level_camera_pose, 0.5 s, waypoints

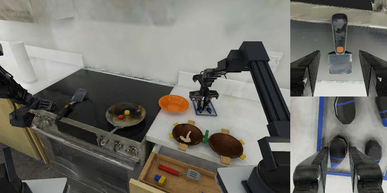R 308 577 765, 0 100 9, 100 0 7, 27. L -457 509 672, 11 81 57, -98 -1 21, 53. Camera 596, 0 54 84, 100 0 0
R577644441500600509600500507027 L386627418511581557402499521053

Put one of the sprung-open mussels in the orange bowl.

R575634441500600509600500508013 L386627418511581557402499521054
